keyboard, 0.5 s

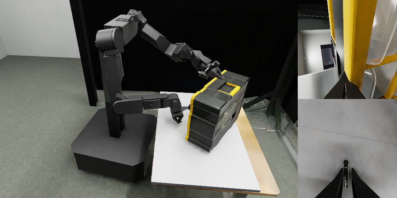R 188 875 1030, 22 98 2, 8 0 -100, 14. L 417 579 1059, 72 33 -60, -26 94 21, 0. Base. Camera 888, 0 56 83, 100 0 0

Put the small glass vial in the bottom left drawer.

R> a3 f1 w4 x14 L> w1
